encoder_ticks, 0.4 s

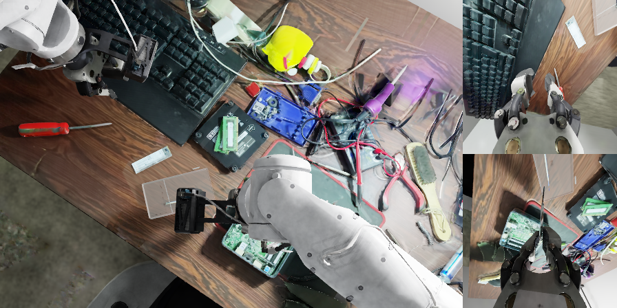R joints -11 -77 -7 -92 -33 -36 66, 321 61 78, -2 20 -98, 85 51 8, 6. L joints 41 -16 -31 -95 33 -49 -48, 377 378 99, 9 -25 -96, -94 -34 0, 22. Camera 221 20 894, 20 13 -97, 54 -84 0
1923,1176,1967,997,1675,1634,2800,6,2512,1862,1701,972,2425,1492,1498,22

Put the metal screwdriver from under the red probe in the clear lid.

1910,1066,1952,1080,1626,1562,2760,0,2497,1867,1720,972,2425,1496,1500,21
